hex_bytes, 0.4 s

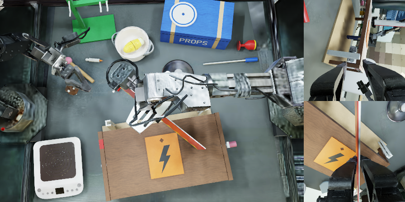R 9 702 122, 2 100 -1, 63 -1 78, 3. L -205 817 215, 80 30 -51, 26 -95 -15, 27. Camera 949, -1 98 21, 100 1 0

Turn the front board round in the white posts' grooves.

8017FD8027FC7FABB5FFF800800800800800800958
